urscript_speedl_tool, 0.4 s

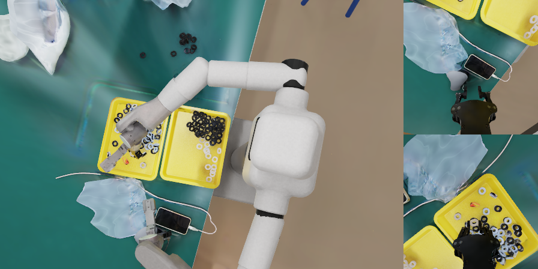R -287 1405 79, -20 96 -20, -68 0 73, 25. L -160 1332 -245, -1 100 0, 98 1 21, 34. Camera 1465, 0 99 11, 100 0 0

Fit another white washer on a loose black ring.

speedl(in_tool([0.003, -0.008, 0.039, -0.01, 0.03, 0.03]), a=5) # right
rq_move(255) # right
speedl(in_tool([0.000, 0.000, 0.000, 0.00, 0.00, 0.00]), a=5) # left
rq_move(128) # left
